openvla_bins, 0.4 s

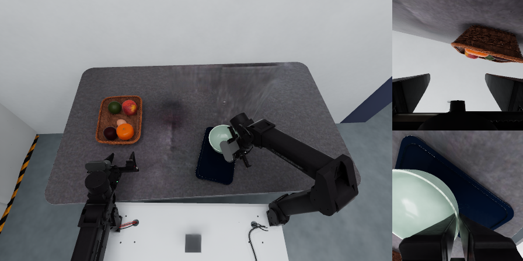R 149 89 864, -22 37 90, 35 89 -28, 4. L -290 98 813, 10 -67 74, -97 9 21, 88. Camera 874, 1 -52 -85

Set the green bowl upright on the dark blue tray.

112 165 115 128 122 116 0 128 128 128 128 128 128 255
